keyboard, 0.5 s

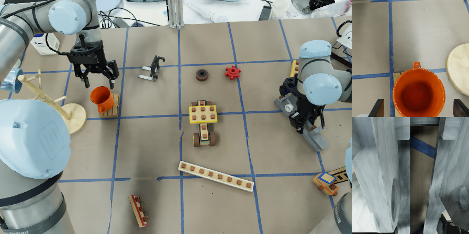R 429 785 308, 22 89 -40, 88 0 48, 48. L -312 690 440, -5 87 -49, -100 -3 7, 87. Camera 802, -5 91 42, 100 5 0

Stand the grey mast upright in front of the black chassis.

R> a1 r33 x41
